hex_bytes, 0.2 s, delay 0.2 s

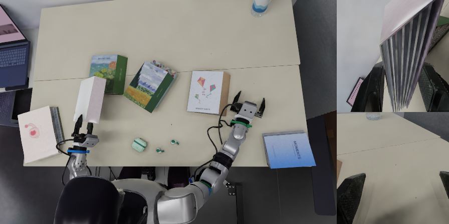R 200 835 216, 39 21 90, 92 -5 -38, 82. L -441 763 136, 10 4 99, 53 84 -9, 32. Camera 870, -15 97 19, 99 15 0

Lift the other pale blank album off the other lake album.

80080080080080080000081B7EA75B81580D591FFF
